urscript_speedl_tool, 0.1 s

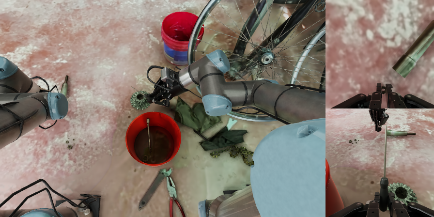R -34 655 350, -70 71 -4, -5 1 100, 18. L -448 727 314, 1 100 0, 76 0 65, 11. Camera 765, 2 91 42, 100 -2 0

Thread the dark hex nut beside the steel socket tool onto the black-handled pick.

speedl(in_tool([0.000, 0.000, 0.000, 0.00, 0.00, 0.00]), a=5) # right
rq_move(254) # right
speedl(in_tool([-0.119, 0.211, -0.121, -0.41, -0.10, 0.41]), a=5) # left
rq_move(255) # left
